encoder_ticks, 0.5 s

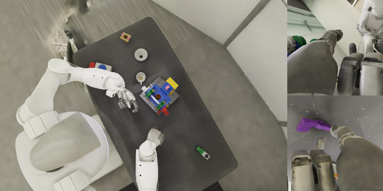R joints 97 -51 -39 109 -99 4 -27, 409 -152 36, 3 -6 -100, -96 -28 -1, 25, tips -48 -81 195, -44 -110 193, -23 -77 97, -4 -81 91, 15 -88 82. L joints 41 -44 21 82 13 43 -21, 373 40 184, -25 -73 64, 19 -68 -71, 28, tips -44 79 197, -42 115 196, -21 75 100, -1 76 94, 18 83 84. Camera 385 -87 1322, 8 14 -99, 87 -50 0
3152,1466,1605,3286,926,2093,1737,25,-48,-81,195,-44,-110,193,-23,-77,97,-4,-81,91,15,-88,82,2514,1542,2290,2983,2192,2538,1811,28,-44,79,197,-42,115,196,-21,75,100,-1,76,94,18,83,84

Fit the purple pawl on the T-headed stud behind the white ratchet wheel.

3122,1462,1620,3270,906,2085,1751,27,-48,-81,195,-44,-110,193,-23,-77,97,-4,-81,91,15,-88,82,2514,1542,2290,2983,2192,2538,1811,31,-44,79,197,-42,114,196,-21,75,100,-1,76,94,18,83,84
